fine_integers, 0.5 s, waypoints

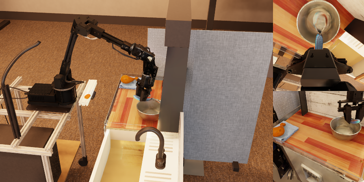R 330 -75 103, -18 -14 -97, 57 -82 1, 22. Camera 433 -1088 761, -10 84 -53, 99 12 0
32952,-7464,10312,29056,9160,-3365,2200

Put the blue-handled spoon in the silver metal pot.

33161,-7447,6119,29034,9191,-3236,0
